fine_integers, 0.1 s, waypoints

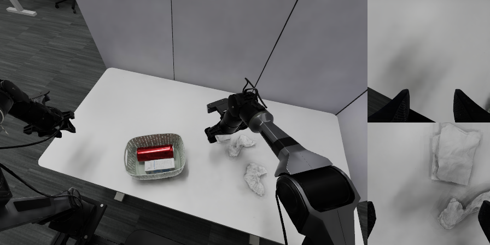R 384 -80 104, 10 9 -99, 66 -75 0, 99. L 202 432 170, 15 -7 -99, 58 -80 14, 41. Camera 25 -39 703, 52 16 -84, 29 -96 0
38443,-7991,10385,-28826,-10951,-1904,9911,20160,43219,16970,28766,9372,1915,4097

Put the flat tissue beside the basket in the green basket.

40652,-9142,9878,-29490,-9239,-2327,9979,20123,43235,16942,28811,9328,1889,4002
